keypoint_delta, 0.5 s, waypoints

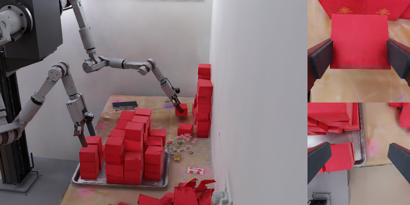R -255 782 1360, 25 97 -4, -21 2 -98, 78. L 151 932 1981, 52 85 2, 4 0 -100, 61. Camera 990, 0 41 91, 100 0 0

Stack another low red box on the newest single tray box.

R500500500501499500500499500 L506457496503496502504498493
